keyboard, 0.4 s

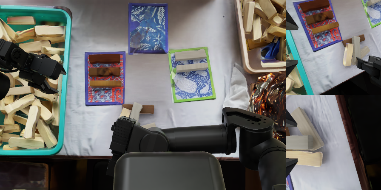R -43 1088 89, 5 98 18, -96 0 27, 55. L -262 977 227, 41 90 -15, -35 0 -94, 54. Camera 1171, 0 98 19, 100 0 0

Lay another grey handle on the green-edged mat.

R> d2 f24 w5 k1 z6
